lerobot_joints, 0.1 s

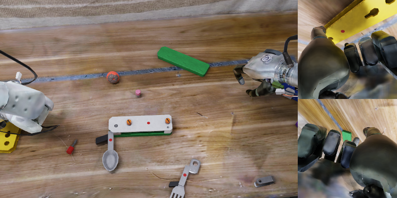R joints -53 -66 7 -111 -31 14 31, 540 -311 142, 20 7 -98, -94 -28 -22, 19, tips -8 -145 243, -8 -170 242, 5 -144 145, 30 -140 147, 46 -147 132. L joints -53 24 158 -80 -126 22 57, 637 368 35, 26 -5 -96, 18 98 0, 63, tips -53 129 237, -51 203 234, -22 150 141, 1 149 140, 15 160 128. Camera 29 42 881, 57 -9 -82, -15 -99 0
{"right_j1.pos": -53.4, "right_j2.pos": -66.0, "right_j3.pos": 6.7, "right_j4.pos": -111.4, "right_j5.pos": -31.0, "right_j6.pos": 14.3, "right_j7.pos": 31.1, "right_grip.pos": 20, "right_thumb_x.pos": -8.0, "right_thumb_y.pos": -144.5, "right_thumb_z.pos": 242.7, "right_index_x.pos": -7.7, "right_index_y.pos": -170.1, "right_index_z.pos": 242.3, "right_middle_x.pos": 4.7, "right_middle_y.pos": -144.0, "right_middle_z.pos": 145.3, "right_ring_x.pos": 29.8, "right_ring_y.pos": -139.6, "right_ring_z.pos": 146.7, "right_little_x.pos": 46.4, "right_little_y.pos": -147.1, "right_little_z.pos": 132.5, "left_j1.pos": -52.8, "left_j2.pos": 23.8, "left_j3.pos": 157.7, "left_j4.pos": -79.6, "left_j5.pos": -126.4, "left_j6.pos": 22.4, "left_j7.pos": 57.3, "left_grip.pos": 66, "left_thumb_x.pos": -53.4, "left_thumb_y.pos": 129.1, "left_thumb_z.pos": 236.7, "left_index_x.pos": -51.3, "left_index_y.pos": 203.0, "left_index_z.pos": 234.2, "left_middle_x.pos": -21.8, "left_middle_y.pos": 149.8, "left_middle_z.pos": 141.5, "left_ring_x.pos": 0.9, "left_ring_y.pos": 149.0, "left_ring_z.pos": 140.3, "left_little_x.pos": 15.2, "left_little_y.pos": 159.9, "left_little_z.pos": 128.1}

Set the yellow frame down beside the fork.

{"right_j1.pos": -53.4, "right_j2.pos": -66.0, "right_j3.pos": 6.7, "right_j4.pos": -111.4, "right_j5.pos": -31.0, "right_j6.pos": 14.3, "right_j7.pos": 31.1, "right_grip.pos": 22, "right_thumb_x.pos": -8.0, "right_thumb_y.pos": -144.5, "right_thumb_z.pos": 242.7, "right_index_x.pos": -7.6, "right_index_y.pos": -169.5, "right_index_z.pos": 242.0, "right_middle_x.pos": 4.7, "right_middle_y.pos": -144.0, "right_middle_z.pos": 145.3, "right_ring_x.pos": 29.8, "right_ring_y.pos": -139.6, "right_ring_z.pos": 146.7, "right_little_x.pos": 46.3, "right_little_y.pos": -147.3, "right_little_z.pos": 132.4, "left_j1.pos": -50.9, "left_j2.pos": 22.9, "left_j3.pos": 157.5, "left_j4.pos": -77.3, "left_j5.pos": -126.3, "left_j6.pos": 22.3, "left_j7.pos": 56.5, "left_grip.pos": 68, "left_thumb_x.pos": -53.0, "left_thumb_y.pos": 130.0, "left_thumb_z.pos": 236.6, "left_index_x.pos": -51.3, "left_index_y.pos": 202.9, "left_index_z.pos": 234.2, "left_middle_x.pos": -21.8, "left_middle_y.pos": 149.8, "left_middle_z.pos": 141.5, "left_ring_x.pos": 0.9, "left_ring_y.pos": 149.0, "left_ring_z.pos": 140.3, "left_little_x.pos": 15.2, "left_little_y.pos": 159.9, "left_little_z.pos": 128.1}
